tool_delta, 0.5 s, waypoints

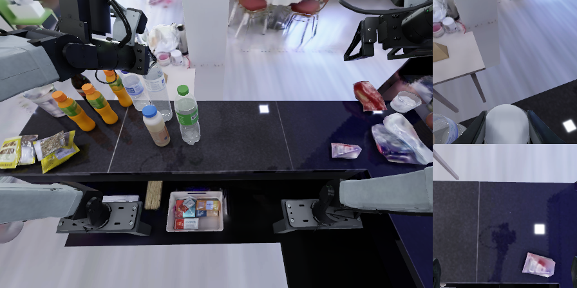R 343 232 370, -2 87 49, 100 -1 5, 98. L -184 310 459, 27 57 78, 95 0 -33, 29. Camera 554, 2 86 51, 100 -2 0

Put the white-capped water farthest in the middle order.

R500500500 L523500488500508500471
